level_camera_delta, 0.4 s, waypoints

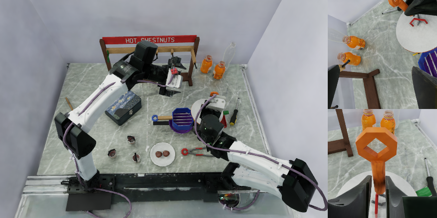R 229 709 466, 30 2 95, 95 -5 -30, 14. L 85 598 498, 93 36 5, -19 60 -78, 88. Camera 953, 3 85 52, 100 -3 0

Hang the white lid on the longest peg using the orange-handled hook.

R498458502502500504486 L500500500500500500501
